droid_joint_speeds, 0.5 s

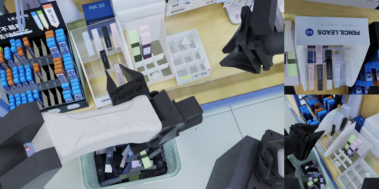R joints -58 60 64 -65 -49 -54, 212 -215 224, 34 74 -58, 91 -42 -1, 27. L joints -26 119 84 -62 -58 85, 263 7 135, 80 30 -52, -32 95 5, 32. Camera -51 0 775, 36 -6 -93, -17 -98 0

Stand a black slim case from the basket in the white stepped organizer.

[0.00, 0.00, 0.00, 0.00, 0.00, 0.00, 0.64, -0.01, 0.01, 0.02, -0.03, 0.00, -0.03, 0.56]
